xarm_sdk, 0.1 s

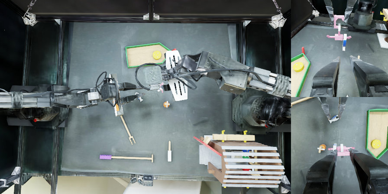R 92 -42 233, -8 42 -91, 98 18 0, 20. L 64 31 184, 18 -96 -21, -98 -20 9, 16. Camera -6 -1 870, 7 2 -100, 2 -100 -2
right.set_servo_cartesian([91.7, -42.5, 233.3, 179.8, -25.1, 100.7])
right.set_gripper_position(276)
left.set_servo_cartesian([64.1, 31.4, 183.8, 157.7, -76.8, -56.6])
left.set_gripper_position(227)

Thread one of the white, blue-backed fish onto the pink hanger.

right.set_servo_cartesian([91.2, -42.7, 232.8, 179.8, -25.0, 104.5])
right.set_gripper_position(6)
left.set_servo_cartesian([58.5, 39.3, 179.7, 140.1, -67.6, -38.9])
